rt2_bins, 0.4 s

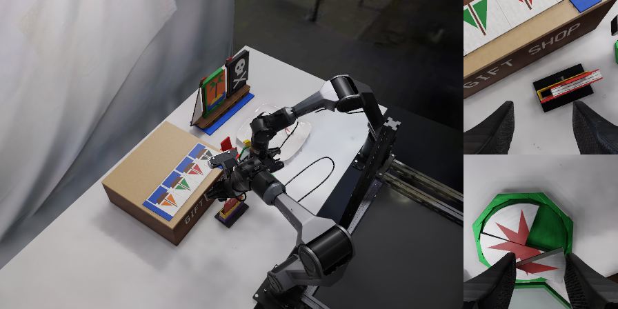R 284 11 50, 1 0 -100, 44 90 0, 38. L 264 208 200, 42 -15 -90, -44 -90 -6, 47. Camera -109 693 1158, 36 -49 -79, -81 -59 0

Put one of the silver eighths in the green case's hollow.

0 129 132 124 128 128 136 190 128 128 128 128 128 128 136
